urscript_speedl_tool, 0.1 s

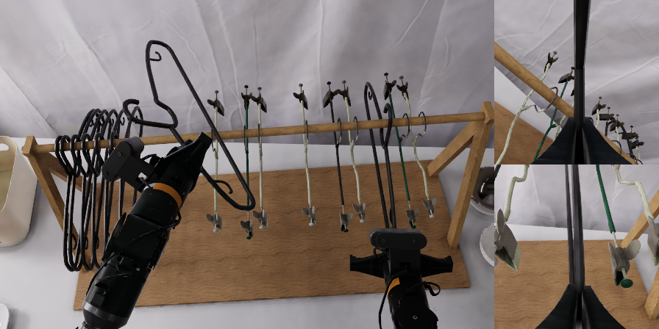R 201 819 382, 9 44 89, 100 -6 -7, 4. L -141 629 457, 16 39 91, 64 -74 21, 3. Camera 1075, -6 83 56, 100 8 0

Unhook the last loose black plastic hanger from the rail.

speedl(in_tool([0.021, 0.004, -0.008, 0.00, 0.00, 0.00]), a=5) # right
rq_move(255) # right
speedl(in_tool([0.000, 0.000, 0.000, 0.00, 0.00, 0.00]), a=5) # left
rq_move(255) # left
